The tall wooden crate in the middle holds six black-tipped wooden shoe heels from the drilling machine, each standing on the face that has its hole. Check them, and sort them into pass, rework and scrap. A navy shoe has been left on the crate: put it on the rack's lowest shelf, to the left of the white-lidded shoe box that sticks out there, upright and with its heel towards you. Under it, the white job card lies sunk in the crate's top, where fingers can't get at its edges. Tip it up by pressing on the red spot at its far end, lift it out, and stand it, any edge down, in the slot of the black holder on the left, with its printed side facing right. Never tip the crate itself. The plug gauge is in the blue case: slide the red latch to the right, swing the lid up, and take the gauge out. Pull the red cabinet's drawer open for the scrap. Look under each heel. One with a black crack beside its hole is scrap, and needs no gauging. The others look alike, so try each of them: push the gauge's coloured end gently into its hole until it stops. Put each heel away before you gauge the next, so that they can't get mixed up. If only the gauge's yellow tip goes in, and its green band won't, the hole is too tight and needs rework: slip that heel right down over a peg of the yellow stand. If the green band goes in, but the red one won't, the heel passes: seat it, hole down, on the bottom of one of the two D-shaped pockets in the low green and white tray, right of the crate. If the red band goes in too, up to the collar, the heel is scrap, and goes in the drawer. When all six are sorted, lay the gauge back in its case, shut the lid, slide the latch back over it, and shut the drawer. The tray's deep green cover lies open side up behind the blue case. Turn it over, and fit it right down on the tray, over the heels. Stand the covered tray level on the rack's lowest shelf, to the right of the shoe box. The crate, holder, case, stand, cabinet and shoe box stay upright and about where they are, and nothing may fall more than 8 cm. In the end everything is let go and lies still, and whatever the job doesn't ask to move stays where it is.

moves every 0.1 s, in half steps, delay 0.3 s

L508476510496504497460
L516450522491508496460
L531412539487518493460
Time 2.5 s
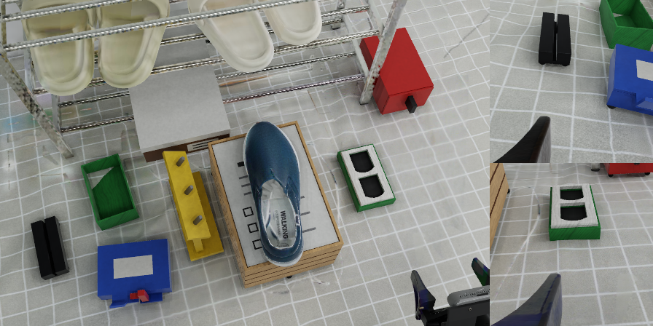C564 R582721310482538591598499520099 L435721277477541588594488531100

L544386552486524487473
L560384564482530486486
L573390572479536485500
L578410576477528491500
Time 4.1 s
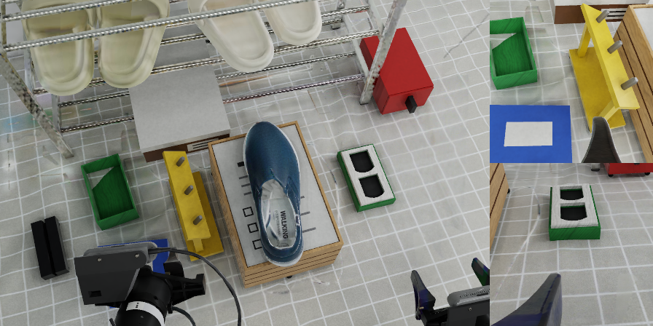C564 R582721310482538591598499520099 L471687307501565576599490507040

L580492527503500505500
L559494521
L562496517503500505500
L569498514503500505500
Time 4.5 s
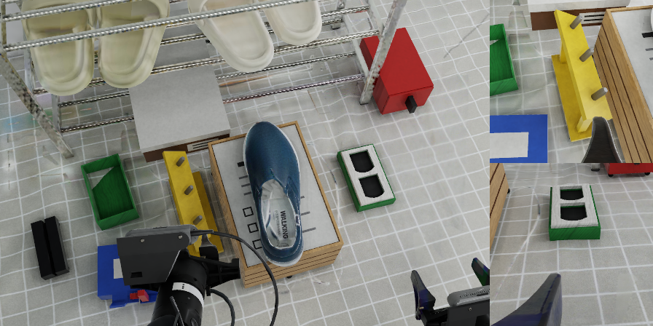C564 R582721310482538591598499520099 L482687312499565576600494507040

L579500514505500505500
L561500511505500505500
L553498509505498503500
L545496507
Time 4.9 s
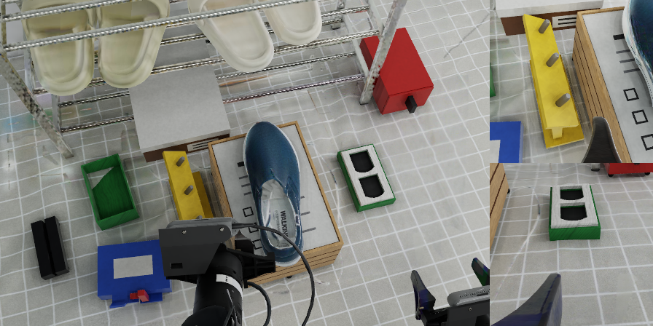C564 R582721310482538591598499520099 L493688314498565576600497505040

L542496507504498503500
L536498505
L529498506
L525496505504498503500
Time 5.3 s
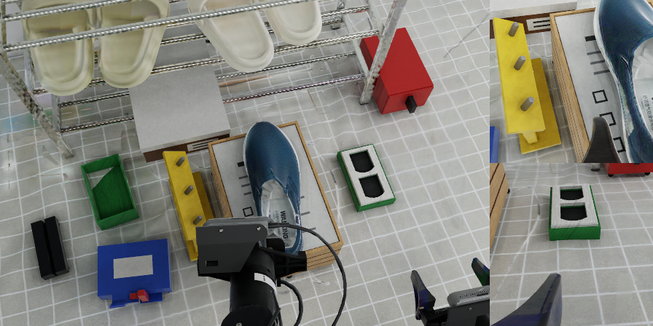C564 R582721310482538591598499520099 L501688315498563577600498504040

L522496505
L520494504
L520494504
L520494504504498501500
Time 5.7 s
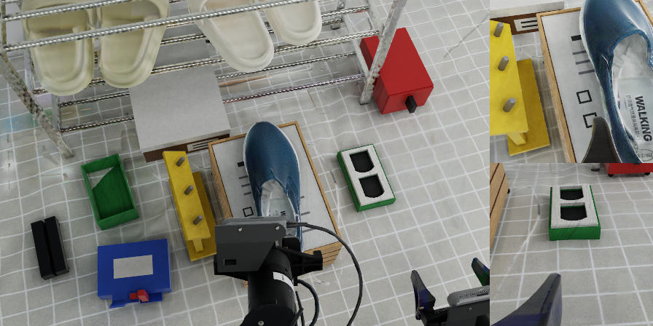C564 R582721310482538591598499520099 L505689315497563577600500504040

L514496503
L507494504
L504494503
L504494503
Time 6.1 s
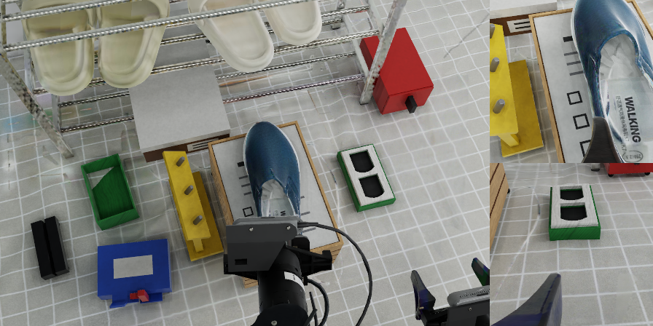C564 R582721310482538591598499520099 L508689316497563578600500504040

L504494503
L502494502
L502494500
L500496500
hold
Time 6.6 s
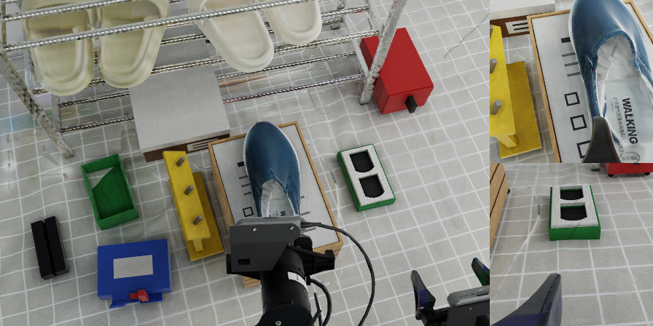C564 R582721310482538591598499520099 L509689316496562578600501504040

hold
hold
L493510515500496500500
L486522528500492500500
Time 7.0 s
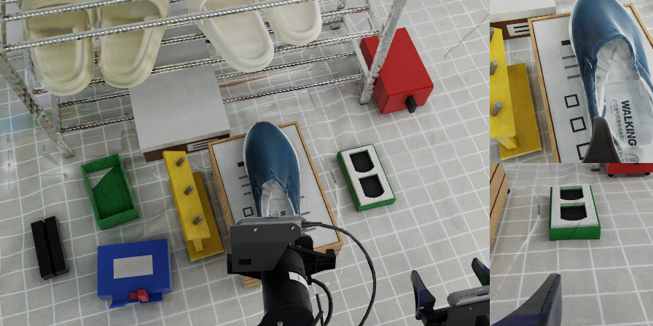C564 R582721310482538591598499520099 L509689316496562579600501505040

L476538546500486500500
L469550559500482500500
L476544548500486500500
L483548541500492500500
L486552538500494500500
